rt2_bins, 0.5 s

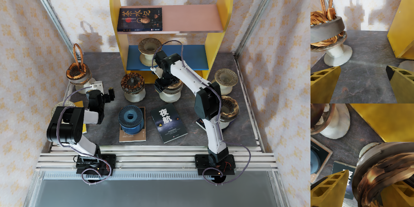R 387 -49 121, 12 12 -99, 66 -75 -1, 56. L 388 316 88, 91 15 -38, 16 -99 -1, 93. Camera -177 -13 949, 48 1 -87, 0 -100 -1

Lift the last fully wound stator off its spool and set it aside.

0 128 128 128 128 128 128 101 128 128 128 128 128 128 0
